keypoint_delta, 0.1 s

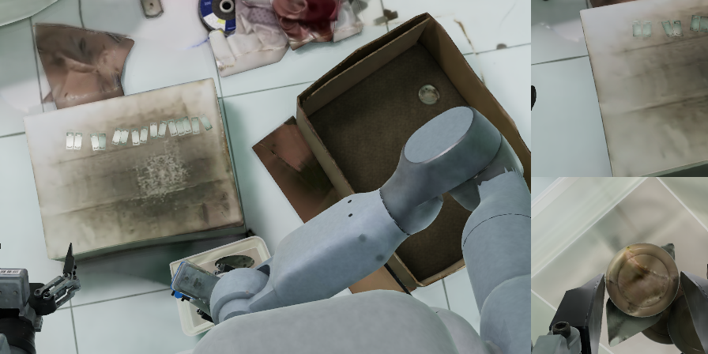R -95 1409 54, -22 97 11, 42 0 91, 41. L -331 1179 110, 0 56 83, 100 0 0, 101. Camera 1440, 0 98 17, 100 0 0

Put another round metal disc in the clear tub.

R500495501494499486507500513 L500500500
